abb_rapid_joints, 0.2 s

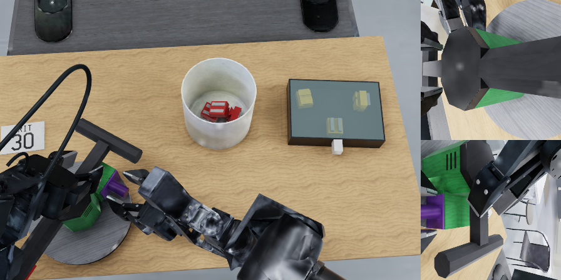R joints -9 -18 52 -93 -13 17 5, 375 114 94, 51 75 -42, 83 -56 0, 42. L joints -94 58 -139 -120 -91 -1 -29, 398 169 153, 54 -37 -76, 56 83 0, 46. Camera 121 -14 895, 39 -3 -92, -7 -100 0
T_ROB_R: MoveAbsJ [-8.8,-18.0,52.2,-93.5,-12.9,17.2,5.2], vmax, fine, tool0;
T_ROB_R: g_MoveTo 41.6;
T_ROB_L: MoveAbsJ [-93.9,58.1,-139.3,-119.9,-91.2,-0.9,-28.5], vmax, fine, tool0;
T_ROB_L: g_MoveTo 46.0;

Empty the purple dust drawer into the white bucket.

T_ROB_R: MoveAbsJ [-6.2,-22.6,51.0,-102.0,-14.4,20.4,4.4], vmax, fine, tool0;
T_ROB_R: g_MoveTo 41.8;
T_ROB_L: MoveAbsJ [-99.2,63.0,-139.7,-125.8,-91.3,-4.4,-28.8], vmax, fine, tool0;
T_ROB_L: g_MoveTo 45.8;
